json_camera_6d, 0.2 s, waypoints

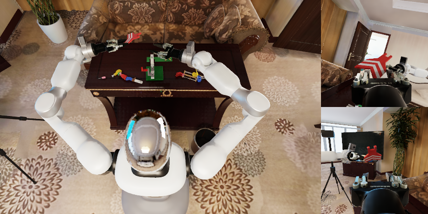R -45 -341 1039, -91 -32 27, 41 -80 44, 53. L -196 -372 1029, 97 -25 6, 21 66 -72, 48. Camera 1054, 1 -49 -87
{"right": {"position": [-0.045, -0.341, 1.039], "rotation": [-0.079, -0.516, -0.853, 0.411, -0.796, 0.444], "gripper": 0.053}, "left": {"position": [-0.196, -0.372, 1.029], "rotation": [-0.136, -0.711, -0.690, 0.214, 0.659, -0.721], "gripper": 0.048}}

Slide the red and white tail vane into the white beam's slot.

{"right": {"position": [-0.069, -0.356, 1.020], "rotation": [-0.026, -0.446, -0.895, 0.373, -0.835, 0.405], "gripper": 0.052}, "left": {"position": [-0.196, -0.371, 1.029], "rotation": [-0.135, -0.711, -0.690, 0.214, 0.659, -0.721], "gripper": 0.005}}
